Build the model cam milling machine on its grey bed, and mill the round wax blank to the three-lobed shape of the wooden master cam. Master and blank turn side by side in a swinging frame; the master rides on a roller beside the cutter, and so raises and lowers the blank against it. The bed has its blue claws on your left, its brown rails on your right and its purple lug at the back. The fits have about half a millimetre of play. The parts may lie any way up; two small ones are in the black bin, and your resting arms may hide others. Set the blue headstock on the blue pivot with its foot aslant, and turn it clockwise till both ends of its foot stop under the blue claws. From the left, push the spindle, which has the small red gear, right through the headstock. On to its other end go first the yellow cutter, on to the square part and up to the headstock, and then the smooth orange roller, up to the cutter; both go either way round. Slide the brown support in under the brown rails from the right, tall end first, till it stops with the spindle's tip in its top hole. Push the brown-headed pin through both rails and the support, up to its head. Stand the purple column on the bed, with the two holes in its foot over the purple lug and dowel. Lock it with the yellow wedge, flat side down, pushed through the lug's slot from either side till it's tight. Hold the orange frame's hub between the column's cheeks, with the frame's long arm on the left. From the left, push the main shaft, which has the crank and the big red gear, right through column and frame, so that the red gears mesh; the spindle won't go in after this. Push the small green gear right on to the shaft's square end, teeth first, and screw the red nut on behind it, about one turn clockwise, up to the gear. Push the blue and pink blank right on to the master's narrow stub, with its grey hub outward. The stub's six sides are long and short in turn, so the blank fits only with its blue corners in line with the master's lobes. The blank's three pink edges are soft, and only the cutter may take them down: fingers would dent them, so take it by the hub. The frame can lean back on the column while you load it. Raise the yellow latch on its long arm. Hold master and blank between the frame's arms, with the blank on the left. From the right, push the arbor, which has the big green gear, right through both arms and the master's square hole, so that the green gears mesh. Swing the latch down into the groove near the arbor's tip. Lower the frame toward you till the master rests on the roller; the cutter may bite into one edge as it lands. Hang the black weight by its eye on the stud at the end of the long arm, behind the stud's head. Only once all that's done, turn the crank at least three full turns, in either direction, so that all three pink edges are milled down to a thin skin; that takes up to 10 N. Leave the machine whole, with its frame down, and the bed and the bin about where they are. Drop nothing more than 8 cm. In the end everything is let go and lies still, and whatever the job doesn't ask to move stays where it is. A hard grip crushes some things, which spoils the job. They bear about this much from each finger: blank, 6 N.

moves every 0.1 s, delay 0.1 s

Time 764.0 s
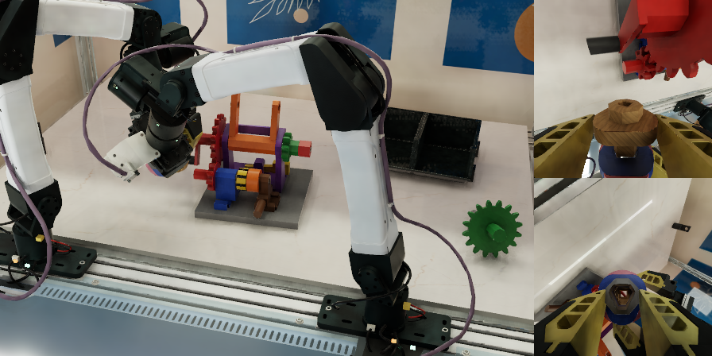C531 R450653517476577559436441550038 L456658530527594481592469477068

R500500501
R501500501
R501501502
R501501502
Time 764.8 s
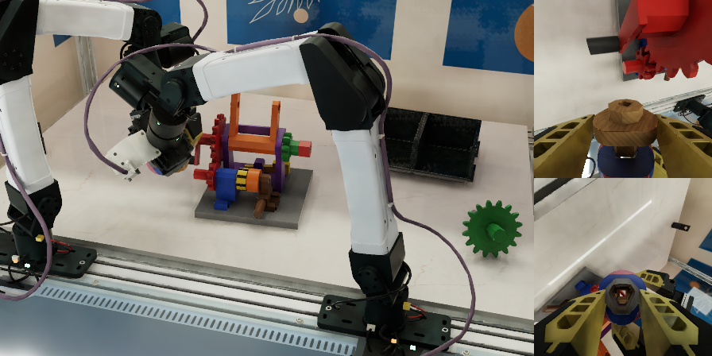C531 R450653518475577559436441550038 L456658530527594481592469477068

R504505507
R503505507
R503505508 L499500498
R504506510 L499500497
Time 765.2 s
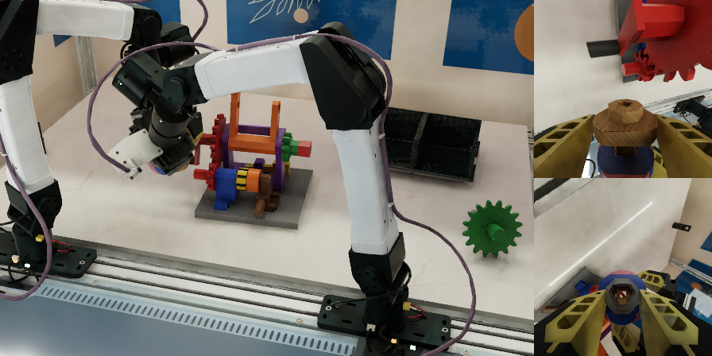C531 R450654519475578558436442550038 L457658531528594482592469477068

R504506509 L498500497
R504506509 L498500498
R503506509 L498500498
R503506509 L498500497
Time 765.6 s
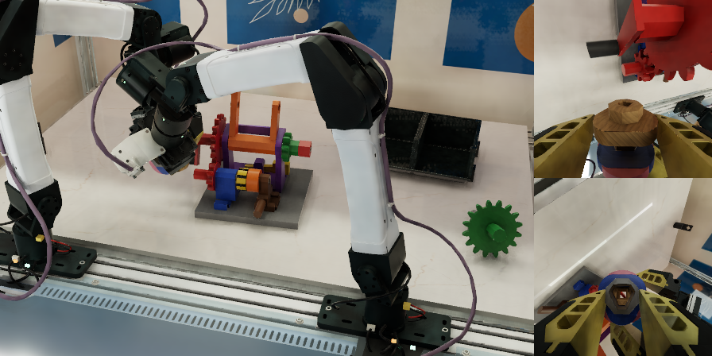C531 R451654520474578557436442550038 L457658531528594482592469477068

R503506509 L499500497
R503505508 L498500498
R502505507 L498500498
R504505508503503499500 L498500498
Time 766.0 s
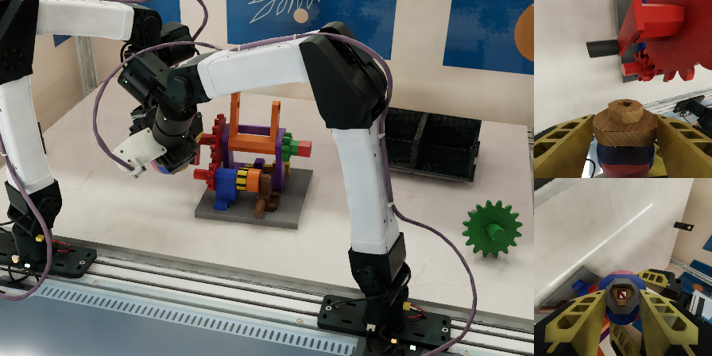C531 R451654521474578557435442550038 L457658531528594482592469477068

R506506510503503499500 L499500497
R508506511503504498500 L499500498
R509506512504505498500 L498500498
R509507512503505497500 L498500498
R509506512503505497500 L498500498
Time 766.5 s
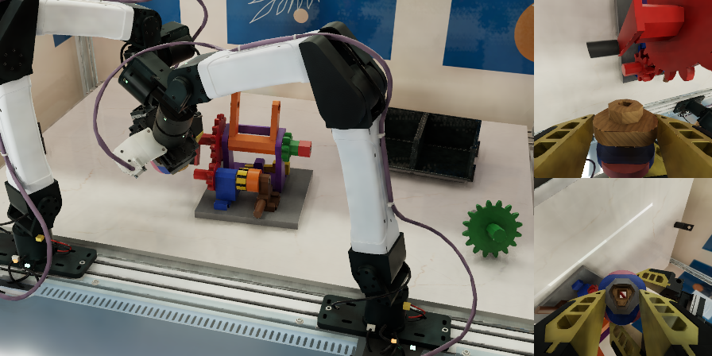C531 R451655522474578557436442550038 L457658531528594482592469477068

R509506511503504497500 L499500498
R509506511503504497500 L499500498
R509506511503504497500 L499500498
R509506511503504498500 L499500498
R500500500500500500500 L499500498
R500500500
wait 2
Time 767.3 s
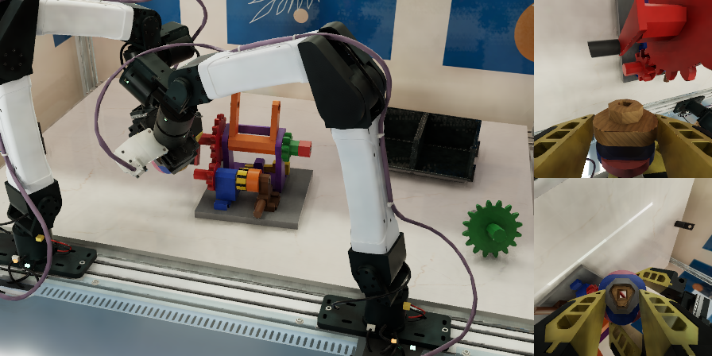C531 R451655522474578557435442549038 L457658531527594482592469477068

hold
hold
hold
hold
hold
hold
hold
hold
hold
hold
hold
hold
hold
R500500500
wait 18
R500500499501501501500
R499499497502502502500
R499500496
R499500494
R500500495
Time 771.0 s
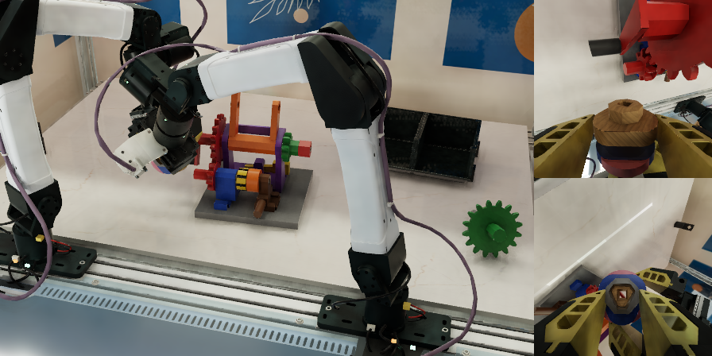C531 R451655522474578557435442549038 L456658531527595482593470477068

R501500496
R502500497 L502499500
R503500498 L502499500
R503500498 L502499500
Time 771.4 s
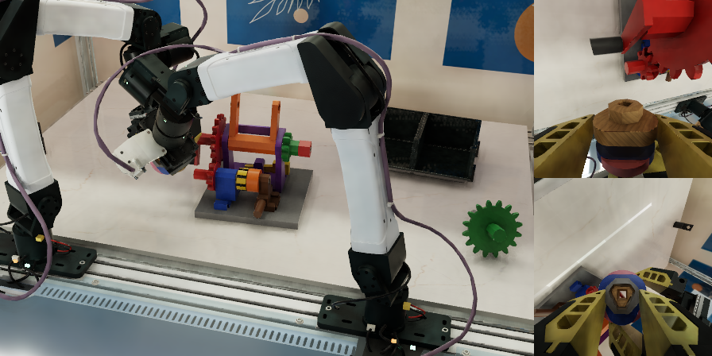C531 R451655522473577558436441549038 L456658531526595481593470478068

R503500498 L502499500
R503500498 L502499500
R504500499 L503499500
R503500499 L502499500
R503500499 L503499500
R503500499 L503499500
R504500499 L503499500
R503500498 L502499500
R503500499 L502499500
R504500499 L503498500
R503500499 L503498500
R505501501 L503498500
R506503503502502500500 L503498500
R508504505502503499500 L503498500
R509504506502503499500 L503498500
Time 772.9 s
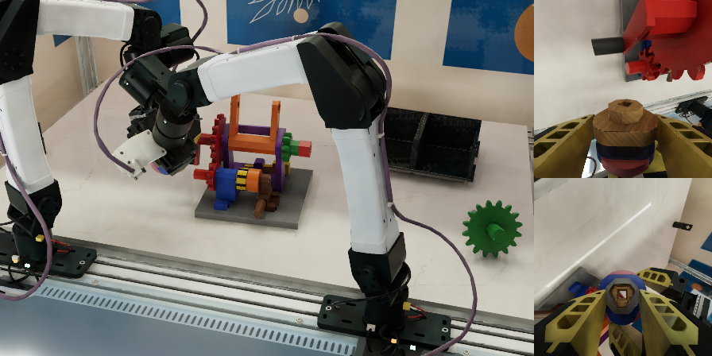C531 R451656522473577558436441549038 L455658531525595482593471477068

R510504507502503499500 L503498499
R510504507502503498500 L503498499
R513504509502504497500 L504497499
R515505511502505496500 L504497499
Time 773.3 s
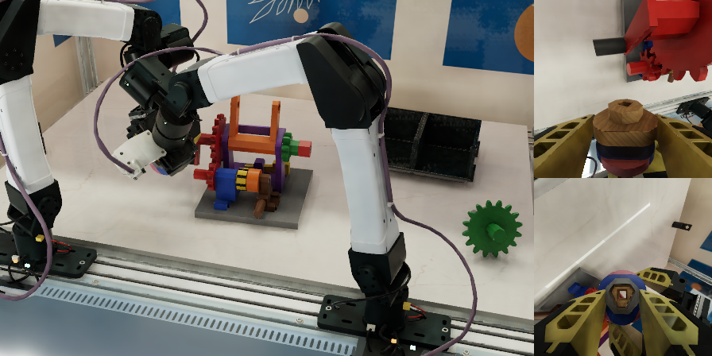C531 R450656522473577558437440549038 L455658531525595482593471477068

R517505512503506496500 L504497499
R520506514503507495500 L504497499
R522506516504508494500 L504497499
R522506516504508494500 L504497499
R524507517504509494500 L504497498
R526507519504509493500 L503497498
R527507520504510493500 L503497498
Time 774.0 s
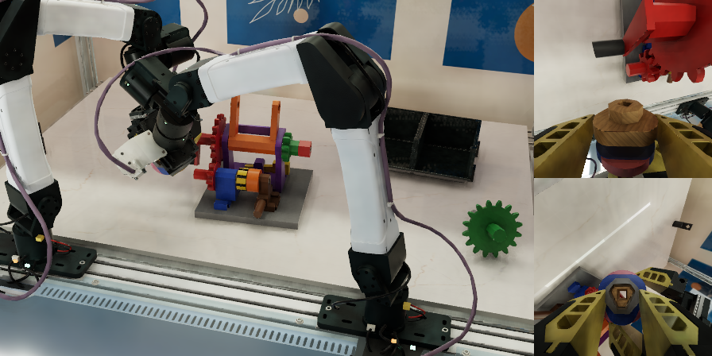C531 R451656523473576559436440549038 L456658531526595483593471477068

R527508519504510493500 L502497497
R526507518504510494500 L501497496
R523507516503509494500 L501497496
R520506514503508495500 L501497496
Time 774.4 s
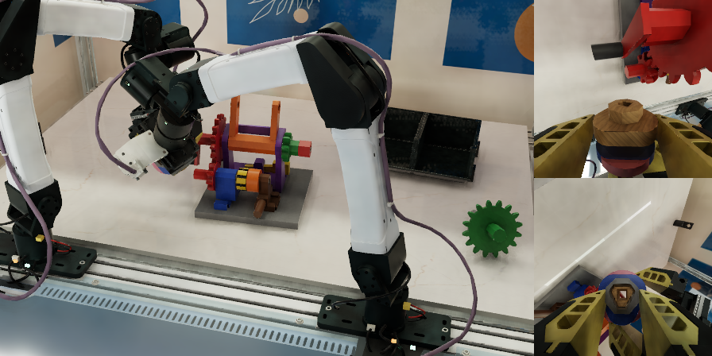C531 R451656523474576559436441548038 L456658532526595483593470477068

R518506512502507496500 L501497496
R516505510502506497500 L501497495
R514504508501505498500 L501497495
R511504507501505498500 L500497496
R509503505501504499500 L501497495
R507503503500503500500 L501497495
R504502501500502501500 L501497496
R504502501 L500497496
R504502501 L501497495
R504502501 L501497495
R504502501 L501497496
R504502501 L501497496
R504502501 L501497495
R504502501 L501497495
R504502501 L501497495
R504502501 L501497496
R502501499 L500497496
R500499498501501502500 L501497495
R499499498 L501497495
R498499497 L501497495
R497499495 L501497495
R498499496 L501497496
R498499498 L501497496
R499499498 L501497496
R499500499 L501497496
L501497496
L501497496
R499500500 L501497496
R499500500 L501497496
L501497496
L501497496
L501497496
L501497496
L501497496
L501497496
L501497496
L501497496
R501501502 L501497496
R503502505501502500500 L501497496
R505503507 L501497496
R506503508502503500500 L501497496
R507504509502503499500 L501497496
R507504510502503499500 L501497496
R507504509502503499500 L501497496
R507504509502503499500 L501497496
R507504510502503499500 L501497496
R507504510502503499500 L501497496
R507504510502503499500 L501497496
R507504509502503499500 L501497496
R507504510502503500500 L501497496
R507504509502503499500 L501497496
R505503507501502500500 L501497496
R502501502500501500500 L501497496
R500500500 L501497496
L501497496
L501497496
L501497496
L501497496
L501497496
L501497496
L501497496
L501497496
L501497496
R500500499500500501500 L501497496
R499499497 L501497496
R500498496 L501497496
R500498495 L501497496
R500498495 L501497496
R501498496 L501497496
R501498497 L501497496
R501499497 L501497496
R501499498 L501497496
R501499498 L501497496
R501499498 L501497496
R502499499 L501497496
R501499499 L501497496
R501499499 L501497496
R501499499 L501497496
R502499499 L501497496
R502499499 L501497496
R501499499 L501497496
R501499499 L501497496
R502499499 L501497496
R503500501501501501500 L501497496
R505501503 L501497496
R507501505502503501500 L501497496
R509502507502503501500 L501497496
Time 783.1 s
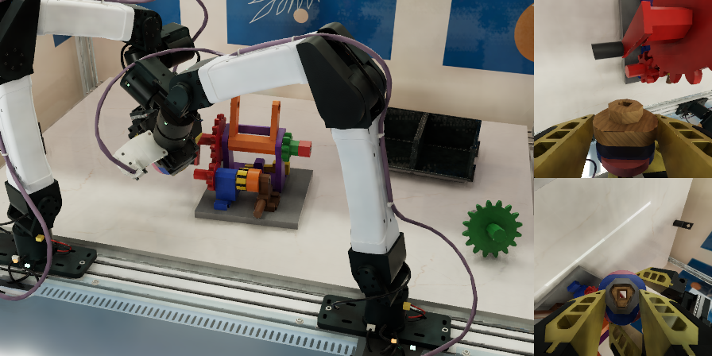C531 R451656523473576559436440548038 L456658532526595483593471477068

R510502507502503500500 L502497496
R510502508502504500500 L502497496
R511502508501504500500 L502497495
R514503510502505499500 L502496495
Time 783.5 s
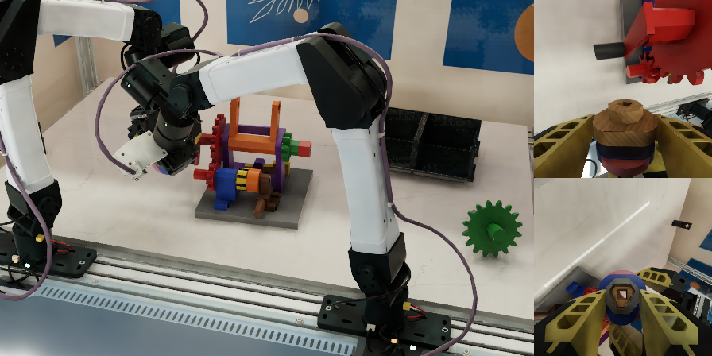C531 R451656523473576560437439548038 L456659532525595484593471477068

R516503512502506498500 L502496495
R518504513503506497500 L502496495
R521504515503507496500 L503496495498500498490
R523504517503508496500 L503496495
R525505518504509495500 L503496495498500498490
R525505518504509495500 L502496495498500498490
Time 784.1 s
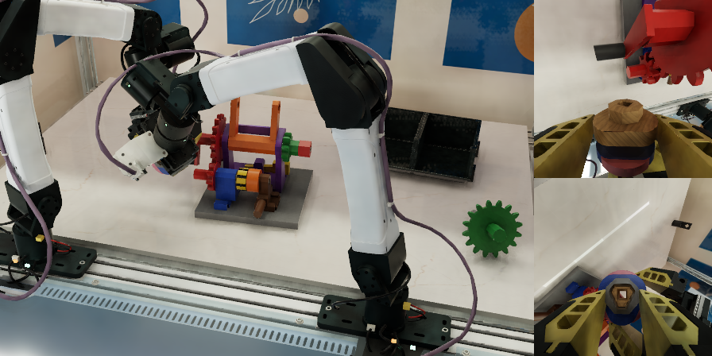C531 R451656524473575560436439548038 L456659532525595484593471477068

R525505518504509495500 L502496494498500498490
R524504517503509496500 L501496494497500498490
R524504517503509496500 L501496493497500499490
R523504516503509496500 L501496493497500499490
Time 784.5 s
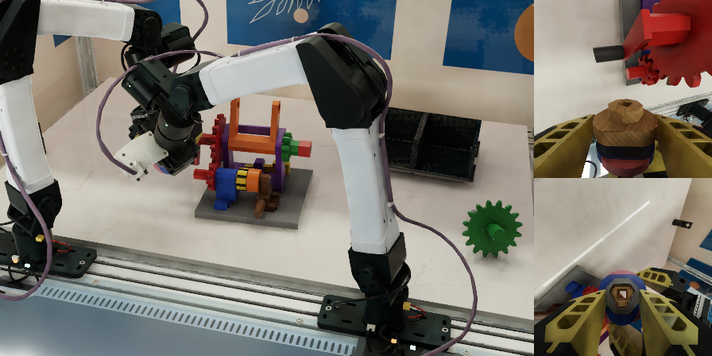C531 R451656524473575560436439547038 L456659532526595485593471477068

R523504516503509496500 L501496493497500499490
R523504517503509496500 L501496493497500499490
R523504517503509496500 L501496493497500499490
R517503512502507497500 L501496493497500499490
R506501504501502499500 L501496493497500499490
R500500500500500500500 L501496493497500499490
L501496493497500499490
L501496493497500499490
L501496493497500499490
L501496493497500499490
L501496493497500499490
L501496493497500499490
L501496493497500499490
L501496493497500499490
L501496493497500499490
R500500499500501501500 L501496493497500499490
R499499498501501503500 L501496493497500499490
R499500496501501503500 L501496493497500499490
R499501494501501503500 L501496493497500499490
R499501495 L501496493497500498490
R500501497 L502496493497500498490
R501501497 L503496494497500498490
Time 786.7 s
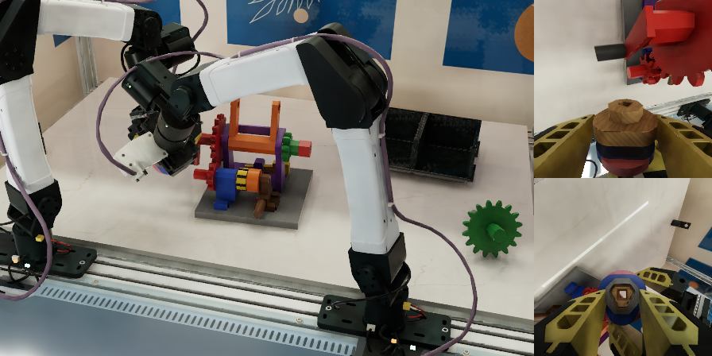C531 R451656524473575560437439547038 L456659532525596484593472477068

R501501498 L503496494497500498490
R501501498 L503496494497500498490
R502502498 L503496494497500498490
R502502499 L503496494497500498490
R502502499 L503496494497500498490
R502502499 L503496494497500497490
R502502499 L503496494497500497490
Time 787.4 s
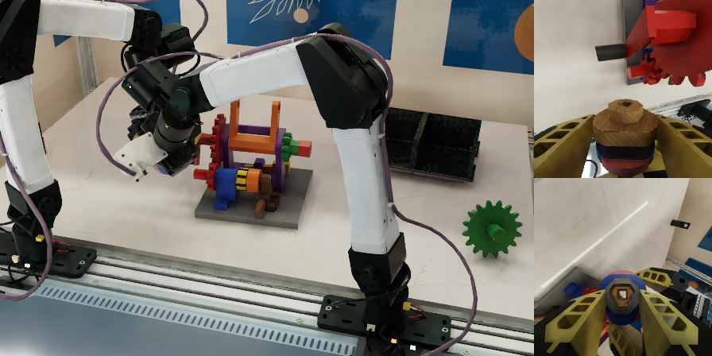C531 R451656524472575561437438547038 L456659532525596484593472477068

R502502499 L503496494497500497490
R502502499 L503496494497500497490
R502502499 L503496494497500497490
R502502499 L503496494497500497490
R502502499 L503496494497500497490
R502501499 L503496494497500497490
R504503502500502500500 L503496494497500497490
R506504505 L503496494497500497490
R508505507500503499500 L503496494497500497490
R508505508500503498500 L503496494497500497490
R508506508500503498500 L503496494497500497490
R511506511501504498500 L503496494497500497490
R515507513501505497500 L503496494497500497490
R518507516502507496500 L503496494497500497490
R517507515502507496500 L503496494497500497490
R517507515502507496500 L503496493497500497490
R517507515502507496500 L503496493497500498490
R517507515502507496500 L503496493497500498490
R517507515502507496500 L503496493497500498490
R517507515502507496500 L503496493497500498490
R517507515502507496500 L503496493497500498490
R517507515502507496500 L503496493497500498490
R512505511501505497500 L503496493497500498490
R504502504501502499500 L503496493497500498490
R500500500500500500500 L503496493497500498490
L503496493497500497490
L503496493497500497490
L503496493497500498490
L503496493497500498490
L503496493497500498490
L503496493497500498490
L503496493497500498490
L503496493497500498490
L503496493497500497490
R500500499 L503496493497500497490
R499499497499500501500 L503496493497500498490
R498498497 L503496493497500498490
R497497496 L503496493497500498490
R498497497 L503496493497500497490
R498498498 L503496493497500497490
R498498498 L503496493497500498490
R498498498 L503496493497500498490
R498498499 L503496493497500498490
R499498499 L503496493497500497490
R499498500 L503496493497500497490
R499498500 L503496493497500498490
L503496493497500498490
R499498500 L503496493497500497490
L503496493497500497490
L503496493497500497490
L503496493497500497490
L503496493497500497490
L503495493497500497490
R499498500 L503496493497500497490
R501499503500502501500 L503496493497500497490
R504500506501503501500 L503496493497500497490
R507501509502504501500 L503496493497500497490
R507501509502504501500 L503496493497500497490
R506501509502504501500 L503496493497500497490
R506501509502504501500 L503496493497500497490
R506501509501504501500 L503496493497500497490
R506501509502504501500 L503496493497500497490
R506501509502504501500 L503496493497500497490
R506501509502504501500 L503496493497500497490
R506501509501504501500 L503496493497500497490
R506501509502504501500 L503496493497500497490
R505501506501503501500 L503496493497500497490
R502500502500501500500 L503496493497500497490
R500500500 L503496493497500497490
L503496493497500497490
L503496493497500497490
L503496493497500497490
L503496493497500497490
L503496493497500497490
L503496493497500497490
L503496493497500498490
L503496493497500498490
L503496493497500497490
R500499499500501502500 L503495493497500497490
R499499497500502503500 L503496493497500497490
R500499495500502503500 L503496493497500497490
R500499493500502503500 L503496493497500497490
R501499495500502503500 L503496493497500497490
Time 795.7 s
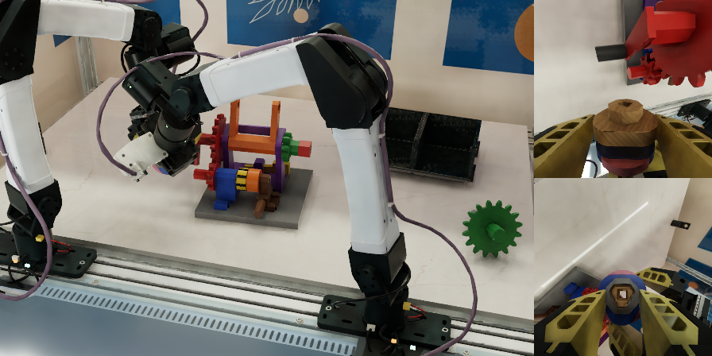C531 R451657524472575560437438547038 L455659532525596484593472477068

R502500496500501503500 L503495494497500497490
R502499496 L504495494497500497490
R502499497 L504495494497500497490
R502500497 L504495494497500497490
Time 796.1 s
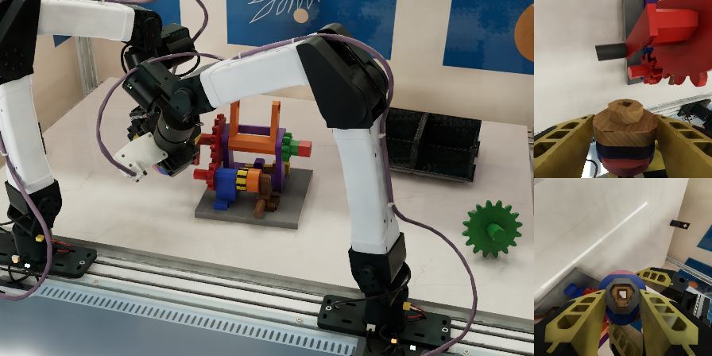C531 R451657524472574561437438547038 L455659532525596484593472477068

R502500498 L504495494497500497490
R503500498 L504495494497500497490
R503500498 L504495494497500497490
R503500498 L504495494497500497490
R503500498 L504495494497500497490
R503500498 L504495494497500497490
R503500498 L504495494497500497490
R503500498 L504495494497500497490
R503500498 L504495494497500497490
R503500498 L504495494497500497490
R503500498 L504495494497500497490
R505501501500502501500 L504495494497500497490
R508502504500503499500 L504495494497500497490
R510504507500504498500 L504495494497500497490
R510503507500504498500 L504495494497500497490
R510503507500504498500 L504495494497500497490
R511504508500504498500 L504495494497500497490
R514504510501505497500 L504495494497500497490
R517505513501506496500 L504495494497500497490
R520506515502507495500 L504495494497500497490
R523506517503509494500 L504495494497500497490
R523506517502509495500 L503495494497500497490
R522506517502509495500 L503495494497500497490
R522506516502509495500 L503495493497500498490
R522506516502509495500 L503495493497500498490
R522506516502509495500 L503495493497500498490
R522506516502509495500 L503495493497500498490
R522506516502509495500 L503495493497500498490
R522506516502509495500 L503495493497500498490
R516504512502506496500 L503495493497500498490
R506501504501502499500 L503495493497500498490
R500500500500500500500 L503495493497500498490
L503495493497500498490
L503495493497500498490
L503495493497500498490
L503495493497500498490
L503495493497500498490
L503495493497500498490
L503495493497500498490
L503495493497500498490
L503495493497500498490
R500500499 L503495493497500498490
R499499497499501500500 L503495493497500498490
R498499496 L503495493497500498490
R496500495 L503495493497500498490
R497500496 L503495493497500498490
